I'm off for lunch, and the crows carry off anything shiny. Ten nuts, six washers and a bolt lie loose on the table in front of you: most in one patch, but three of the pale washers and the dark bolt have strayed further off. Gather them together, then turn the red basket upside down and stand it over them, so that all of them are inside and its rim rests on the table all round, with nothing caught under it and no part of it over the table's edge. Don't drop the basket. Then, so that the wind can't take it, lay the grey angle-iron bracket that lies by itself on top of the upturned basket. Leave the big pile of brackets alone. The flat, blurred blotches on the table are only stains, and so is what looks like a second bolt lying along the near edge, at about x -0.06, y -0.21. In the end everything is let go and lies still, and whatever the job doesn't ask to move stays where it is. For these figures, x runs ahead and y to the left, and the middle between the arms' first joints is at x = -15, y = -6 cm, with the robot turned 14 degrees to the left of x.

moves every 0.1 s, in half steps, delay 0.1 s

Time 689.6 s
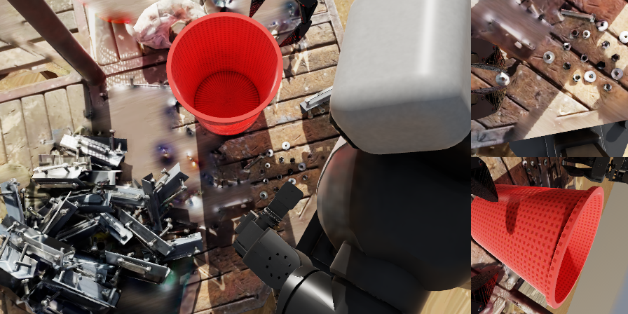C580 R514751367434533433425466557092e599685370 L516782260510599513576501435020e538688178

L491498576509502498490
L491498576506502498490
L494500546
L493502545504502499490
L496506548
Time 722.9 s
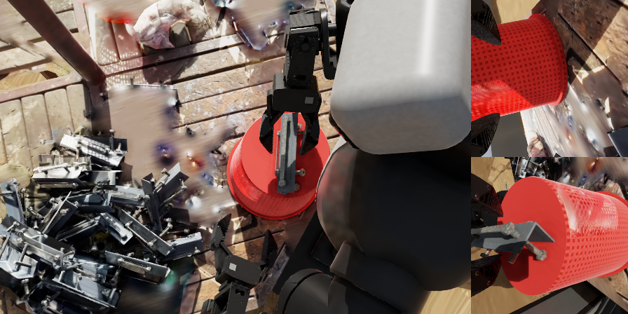C580 R526716291498579438600497494055e594682374 L510760262519549585410474536093e556683176

R480444547502504506500
R478468544502504506500
R485482536
R487486530
R489490526
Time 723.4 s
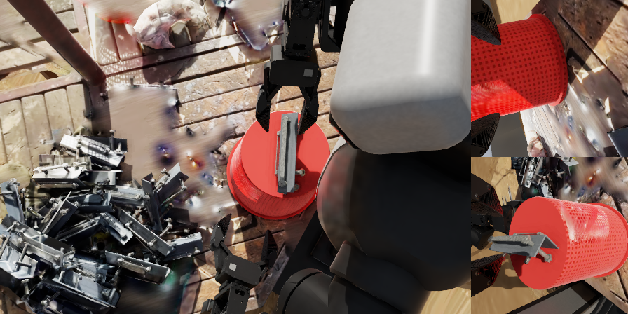C580 R522707299496579438600500493055e593679377 L510760262519549585410474536093e556683176

R491492519
R491496519
R491496519
R491498522
R493498520
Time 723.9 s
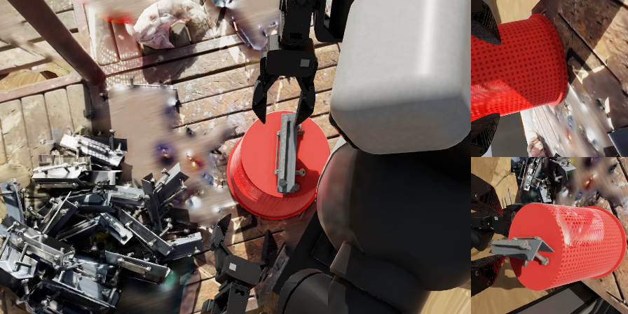C580 R521706303496579439600500493055e593678378 L510760262519549585410474536093e556683176

R493498518
R496498511
R498500507
R498500507
R498500507
R498500507
R499500506
R499498506
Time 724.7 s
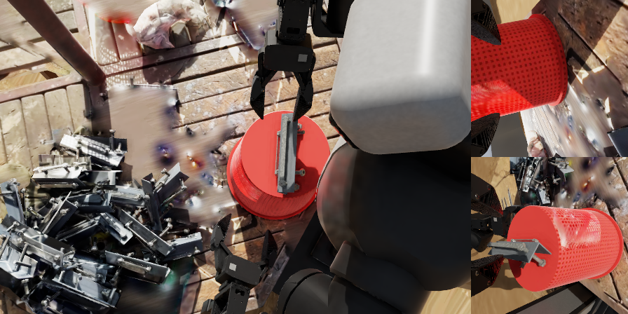C580 R520706304496579439600500493055e594677379 L510760262519549585410474536093e556683176

R498498504
hold
hold
hold
hold
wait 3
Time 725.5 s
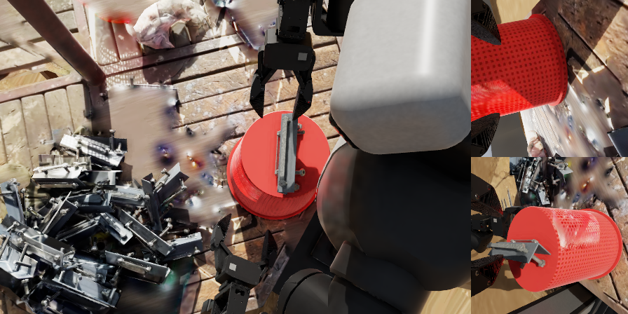C580 R520706305495579439600500492055e594677379 L510760262519549585410474536093e556683176

hold
hold
hold
hold
hold
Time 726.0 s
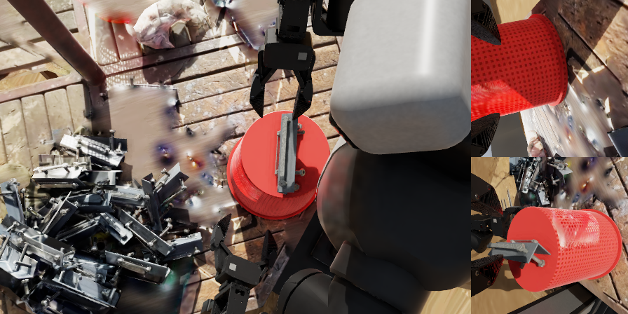C580 R520706305495579439600500492055e594677379 L510760262519549585410474536093e556683176

hold
hold
hold
hold
hold
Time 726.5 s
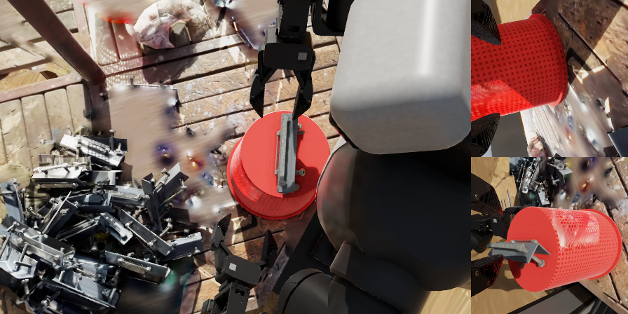C580 R520706305495579439600500492055e594677379 L510760262519549585410474536093e556683176

done
